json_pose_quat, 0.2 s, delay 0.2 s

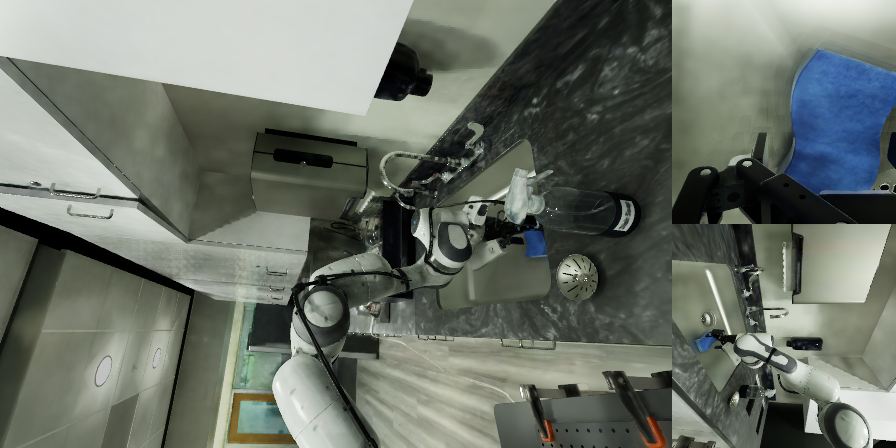R 601 68 -122, -2 -3 -100, 8 100 -3, 88. Camera 130 -600 555, 54 83 -14, 2 -18 -98
{"arm": {"position": [0.601, 0.068, -0.122], "rotation": [0.009, -0.040, -0.999, 0.013], "gripper": 0.088}}

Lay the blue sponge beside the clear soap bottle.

{"arm": {"position": [0.605, 0.073, -0.134], "rotation": [0.001, -0.034, -0.999, 0.003]}}
